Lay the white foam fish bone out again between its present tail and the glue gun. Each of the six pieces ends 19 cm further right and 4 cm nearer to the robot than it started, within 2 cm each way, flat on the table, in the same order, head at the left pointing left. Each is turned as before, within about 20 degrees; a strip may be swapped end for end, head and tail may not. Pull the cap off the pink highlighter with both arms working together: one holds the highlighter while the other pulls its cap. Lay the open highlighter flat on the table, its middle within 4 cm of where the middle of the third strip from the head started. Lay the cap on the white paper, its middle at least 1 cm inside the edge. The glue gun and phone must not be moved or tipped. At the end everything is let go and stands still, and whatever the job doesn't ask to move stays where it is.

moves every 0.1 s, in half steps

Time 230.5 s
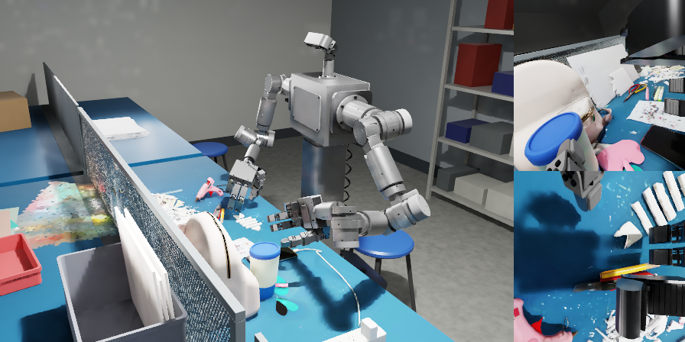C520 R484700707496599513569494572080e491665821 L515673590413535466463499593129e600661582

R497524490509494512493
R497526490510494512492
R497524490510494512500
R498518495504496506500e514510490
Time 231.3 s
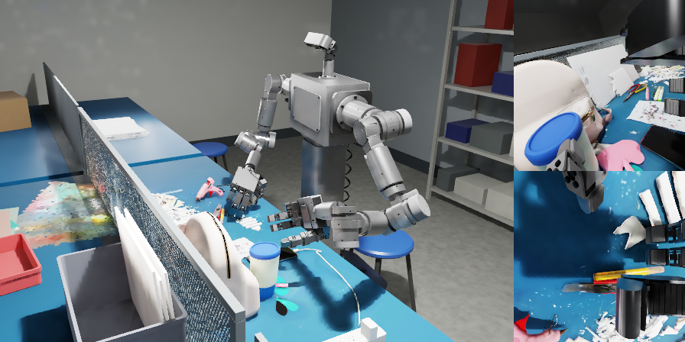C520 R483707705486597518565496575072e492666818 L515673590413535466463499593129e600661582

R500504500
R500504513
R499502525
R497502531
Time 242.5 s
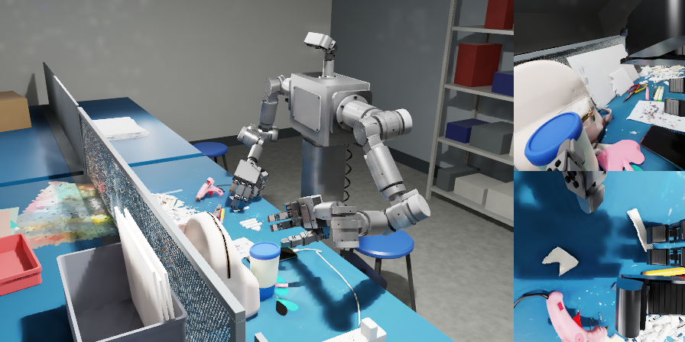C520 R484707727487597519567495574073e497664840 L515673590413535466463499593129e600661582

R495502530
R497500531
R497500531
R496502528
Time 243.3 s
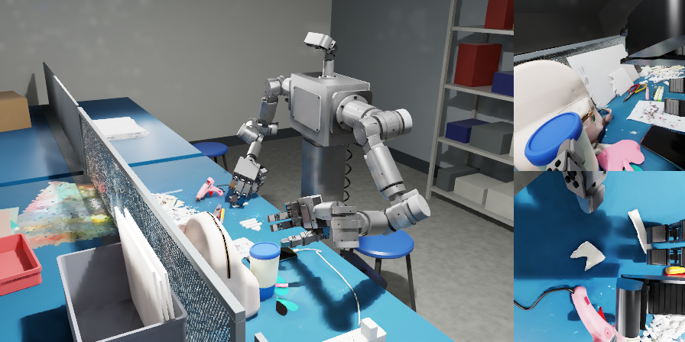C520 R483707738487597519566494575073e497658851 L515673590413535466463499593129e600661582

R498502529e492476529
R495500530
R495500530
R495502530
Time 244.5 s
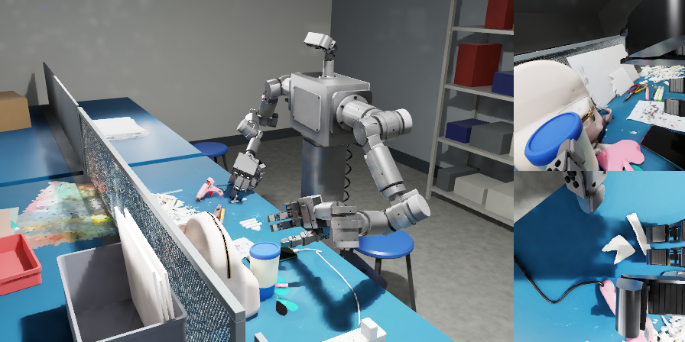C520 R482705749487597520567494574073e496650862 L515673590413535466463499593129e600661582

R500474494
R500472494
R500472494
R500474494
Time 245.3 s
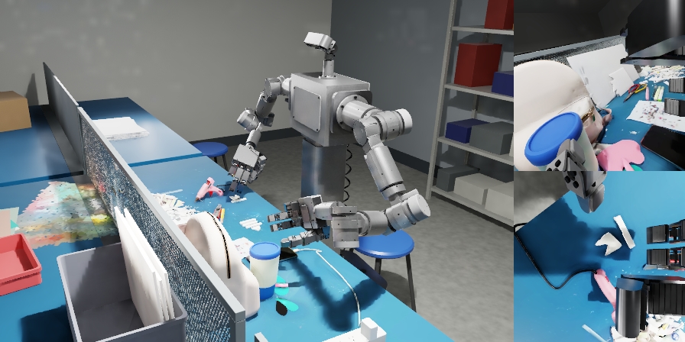C520 R483696747487597520567494574073e491648859 L515673590413535466463499593129e600661582

hold
hold
R499504496e499502497
R496510482e502518482
R495518460498504499500e508538460
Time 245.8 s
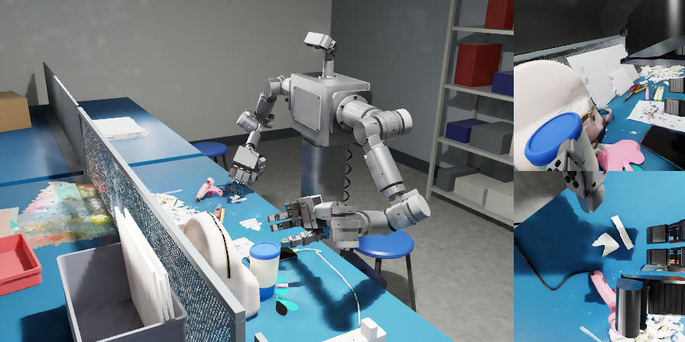C520 R482698744487597520567494574073e492651856 L515673590413535466463499593129e600661582

R500522436499506497500e509554435
R502520418498504499500e510560414
R510514402497504497500e512560398
R517506389e513554381
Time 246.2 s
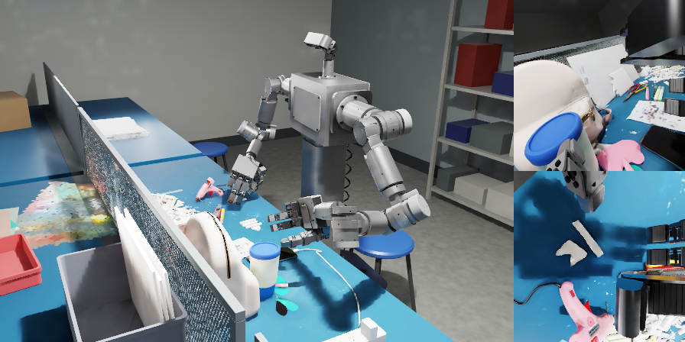C520 R483702727488597520569494572073e494662838 L515673590413535466463499593129e600661582

R524494381500498500500e512542373
R529482381e510528372
R532472390498496499500e511516383
R530468407499494502500e511504400
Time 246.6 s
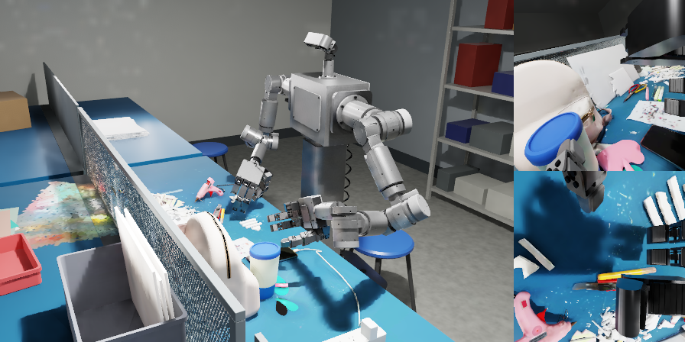C520 R489698704487597520567494574073e496668814 L515673590413535466463499593129e600661582

R526472429e509498422
R518482457e504498453
R505492485e502498484
hold
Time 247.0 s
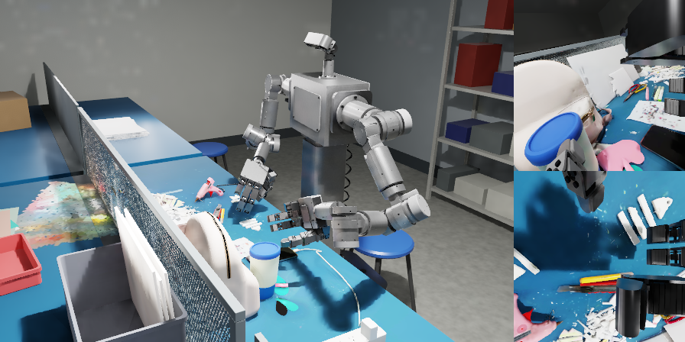C520 R492695696487597519567494574073e497668805 L515673590413535466463499593129e600661582

hold
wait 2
R500512500
R500524500
R500528500
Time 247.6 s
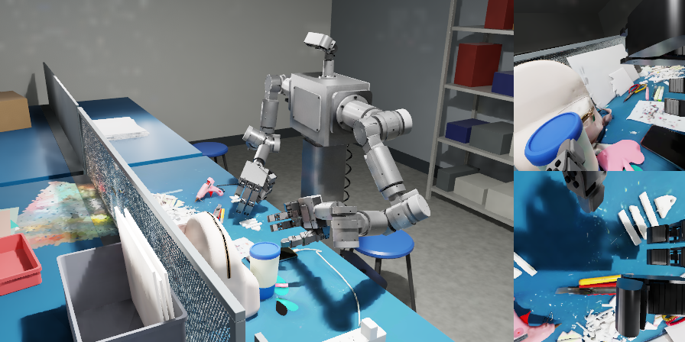C520 R492698696486597519566494575073e498669805 L515673590413535466463499593129e600661582

R498528499e535518509
R498528499e540518508
R504528499
R502518501
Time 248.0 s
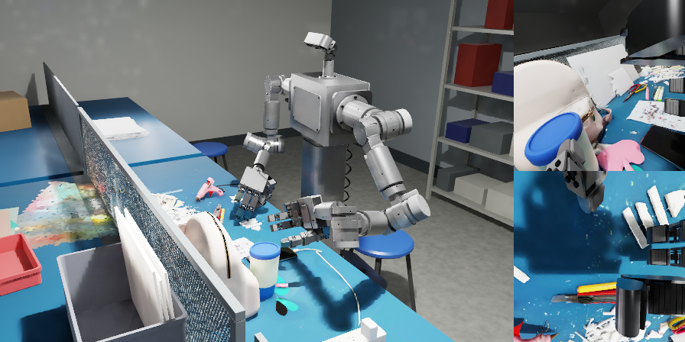C520 R491704696486597519566495575073e503671807 L515673590413535466463499593129e600661582

R500512500
R500510500
R500510500e518506502
R500510500e518508502
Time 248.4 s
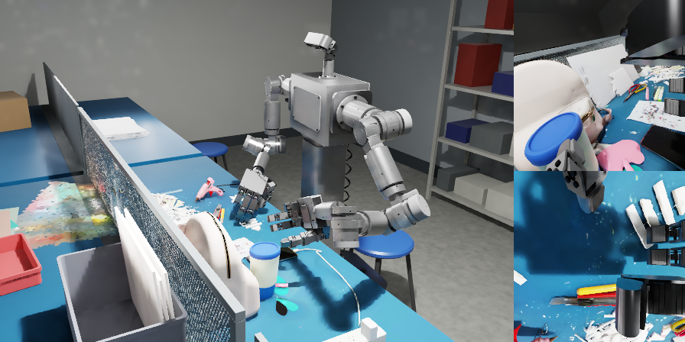C520 R491706696486597519566495575073e505672807 L515673590413535466463499593129e600661582

R503506499
hold
R500502513
R497502525
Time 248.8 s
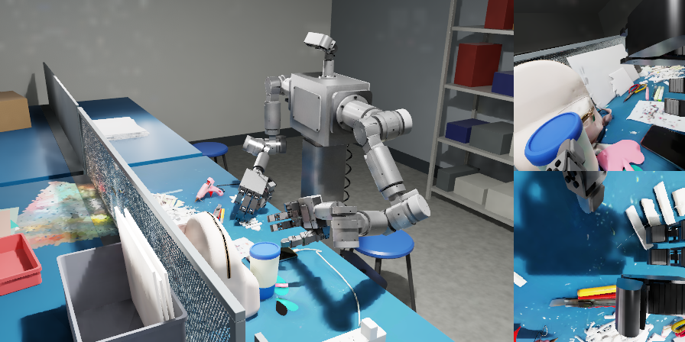C520 R491706697486597519566495575073e506672809 L515673590413535466463499593129e600661582

R496502528
R497500526
R498502529
R497502531
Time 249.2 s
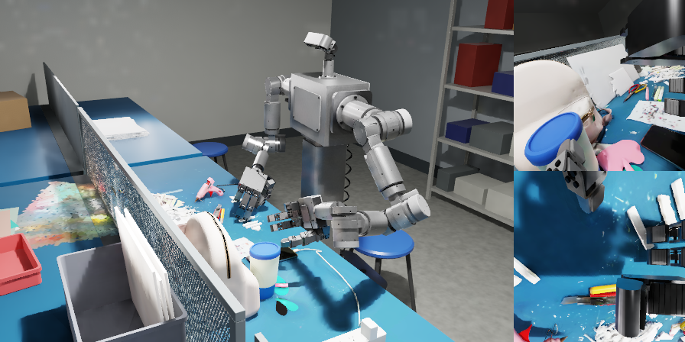C520 R490706703486597519566495575073e505672815 L515673590413535466463499593129e600661582

R497502531
R496502528
R498502518
R498502518
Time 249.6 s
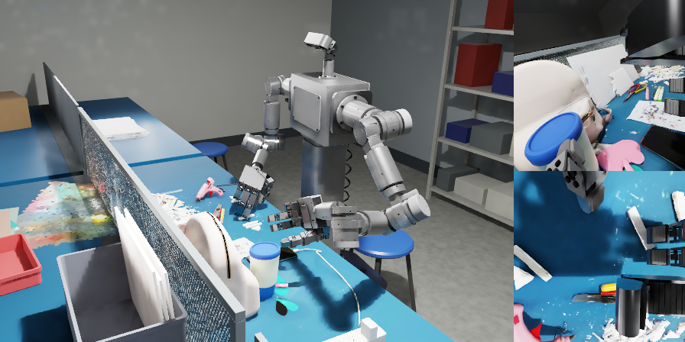C520 R490706708486597519566495575073e505672820 L515673590413535466463499593129e600661582

R497502525
R497502531
R497502531
R498502529
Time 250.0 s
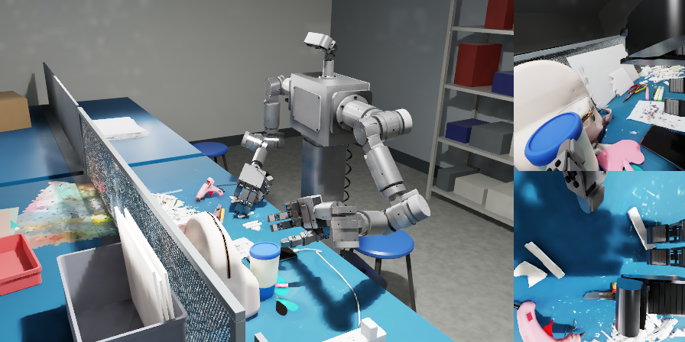C520 R489706713486597518566495575073e504671826 L515673590413535466463499593129e600661582

R495502530
R495502530e484488532
R498502529e482486532
R497502520
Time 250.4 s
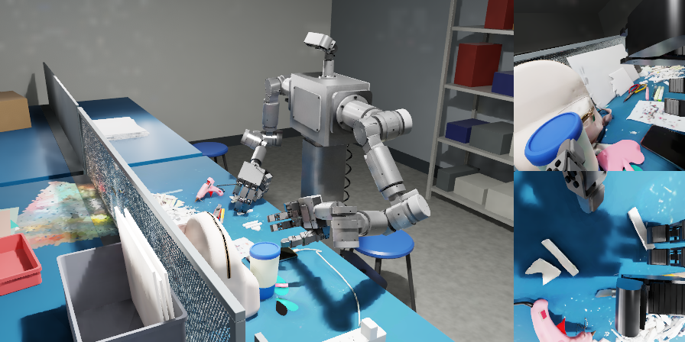C520 R488706719487597518567495574073e502669832 L515673590413535466463499593129e600661582

R497502520
R497502526
R498502529
R495502530
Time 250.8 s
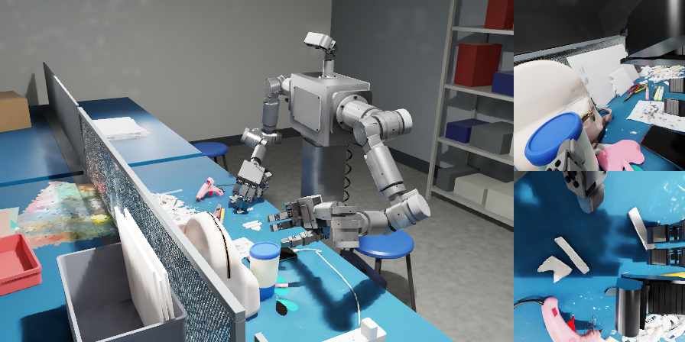C520 R488706724486597518566495575073e502667837 L515673590413535466463499593129e600661582

R495502530
R495502530
R498502529e485480531
R497502531e484478532
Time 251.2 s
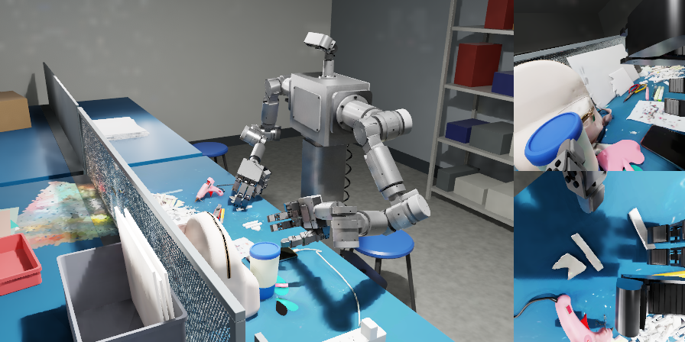C520 R487706729487598518567495574073e500665842 L515673590413535466463499593129e600661582

R494502521
R497502520
R497502525
R495502530
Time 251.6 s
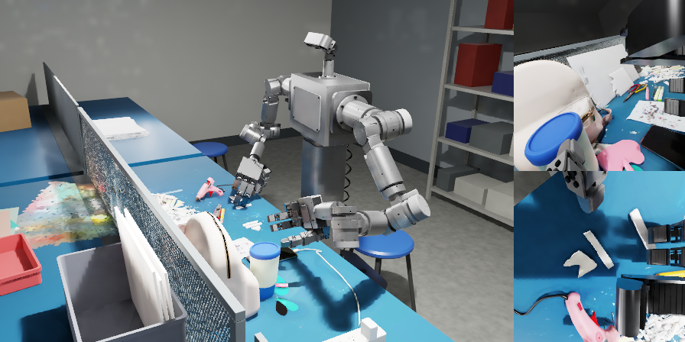C520 R487706735487597518566495575074e500662848 L515673590413535466463499593129e600661582

R495502530
R497502531
R497502531
R497504531e492476529
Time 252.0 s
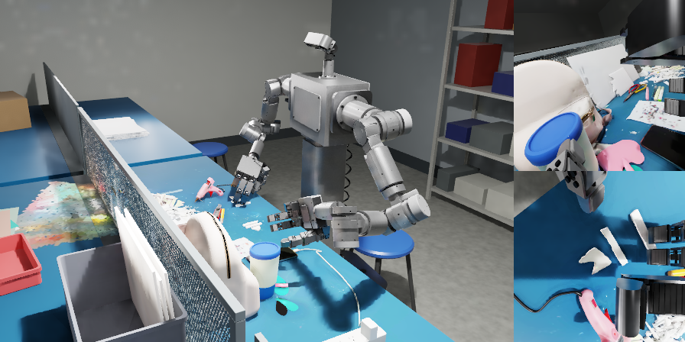C520 R486706741487597518567495574074e500658854 L515673590413535466463499593129e600661582

R496502528e490476528
R495502519
R498502512
R498502510
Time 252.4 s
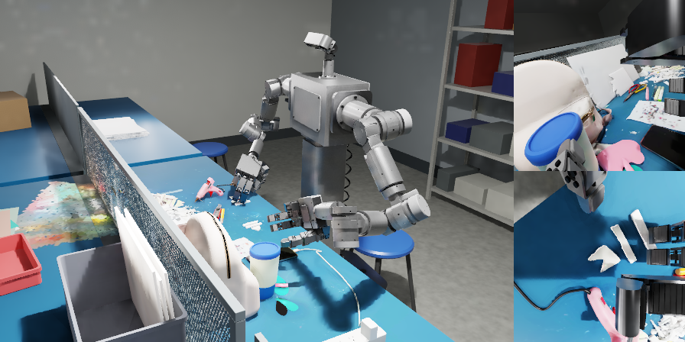C520 R486706744487597518566495575074e499655857 L515673590413535466463499593129e600661582

R500496506
R499488502
R499480497
R502474494
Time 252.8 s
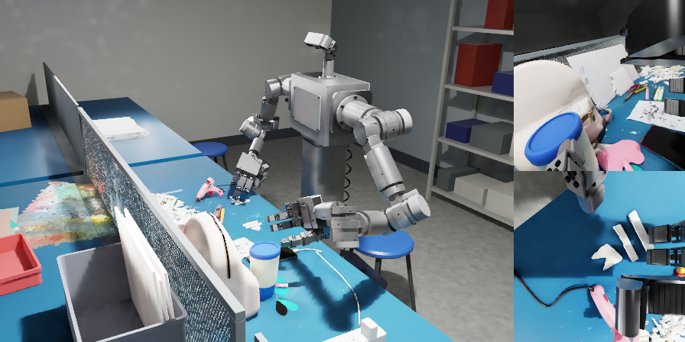C520 R486704745487597520567494574074e498655858 L515673590413535466463499593129e600661582

R502472494
R500474494
R501474492
R501472492
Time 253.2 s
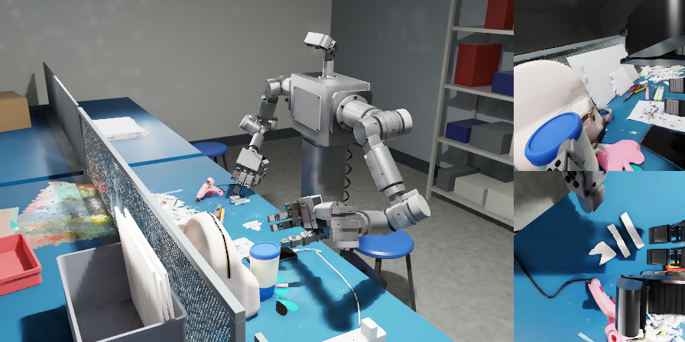C520 R486698744487597520567494574074e496654856 L515673590413535466463499593129e600661582

R500478494
R501490496
R500498500
hold
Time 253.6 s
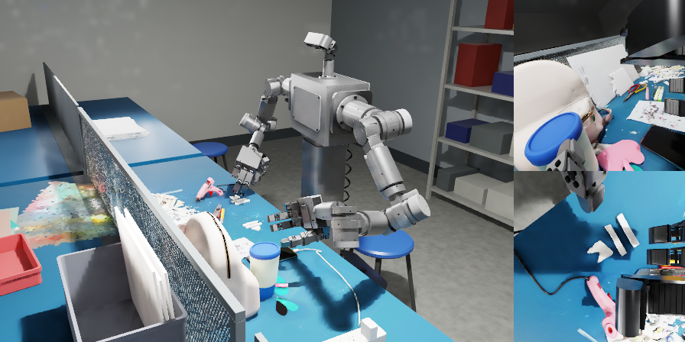C520 R486696743487597520567494574074e495655854 L515673590413535466463499593129e600661582

hold
R500502494e498502495
R499510478e499514478
R498518459500502500500e505532457
R500522436499504497500e509544433
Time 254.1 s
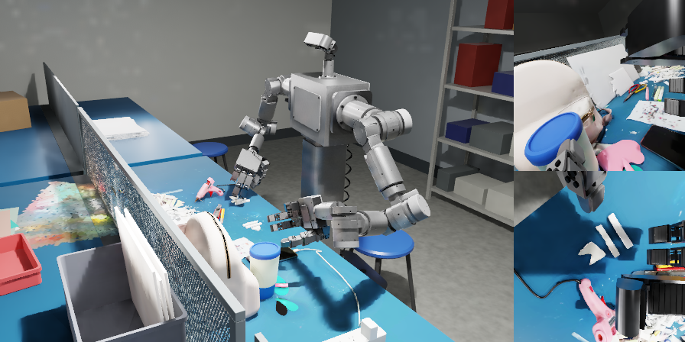C520 R486699737487597520567494574074e495659848 L515673590413535466463499593129e600661582

R503522416e511550410
R509514399498502499500e513548394
R516504387e512540381
R520492382e512528374
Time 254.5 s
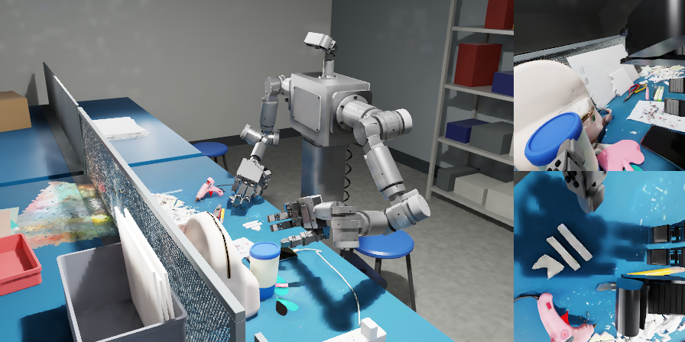C520 R488702715488597520568494573074e498668826 L515673590413535466463499593129e600661582

R525482386500498500500e511516376
R526474393e512506385
R525468407500496500500e510498402
R521470431499496502500e508492426
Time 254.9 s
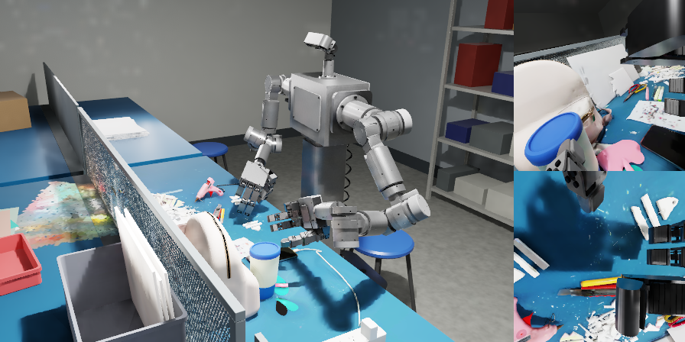C520 R493697695487597520567494574074e500669805 L515673590413535466463499593129e600661582

R515482459e504494459
R504494484e501498485
hold
hold
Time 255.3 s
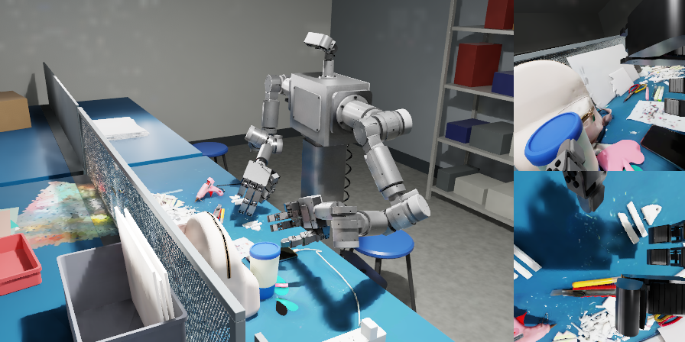C520 R494695691487597520566494575074e501669800 L515673590413535466463499593129e600661582

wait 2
R500512500
R500524500
R500526500
R500528500e542518509
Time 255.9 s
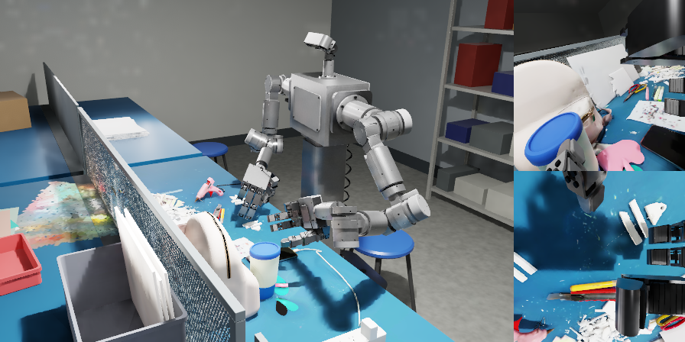C520 R494700691485597520566495575074e502669801 L515673590413535466463499593129e600661582

R500528500e546520508
R505530498
R503520499
R500512500
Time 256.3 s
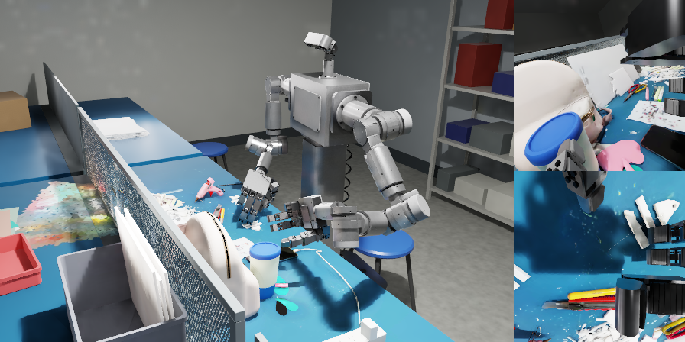C520 R494705691486597520566494575074e508672802 L515673590413535466463499593129e600661582

R500510500
R500510500e522506504
R500510500e523508502
R502508501
